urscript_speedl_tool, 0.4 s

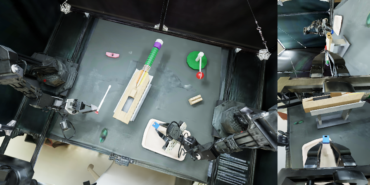R 94 867 53, -70 52 50, 60 4 80, 23. L -190 793 133, 99 1 -17, -1 100 2, 4. Camera 936, 0 97 25, 100 0 0

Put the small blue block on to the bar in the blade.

speedl(in_tool([0.063, -0.007, -0.004, 0.23, -0.17, 0.60]), a=5) # right
rq_move(255) # right
speedl(in_tool([0.000, 0.000, 0.000, 0.00, 0.00, 0.00]), a=5) # left
rq_move(255) # left
